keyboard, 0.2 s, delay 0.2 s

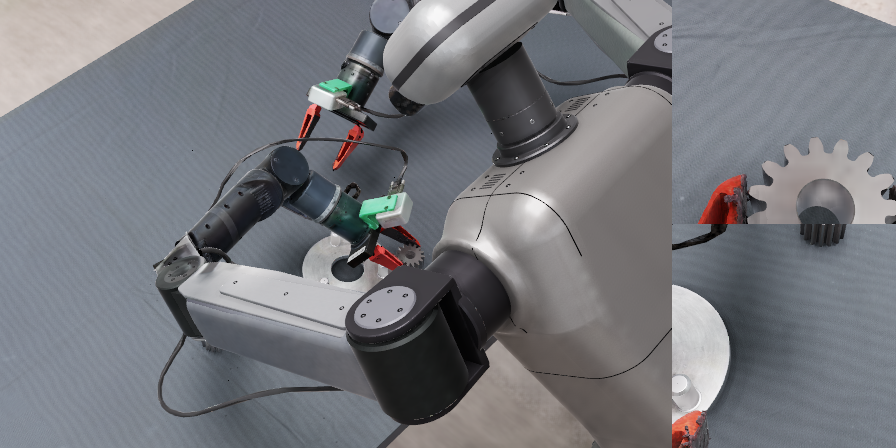R -22 1130 1052, -47 56 -68, -82 0 57, 59. L 104 1185 894, 80 56 -21, -25 -1 -97, 42. Camera 1247, 0 78 63, 100 0 0

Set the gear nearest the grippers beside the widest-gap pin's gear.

L> a31 r11 s4 q3 x42
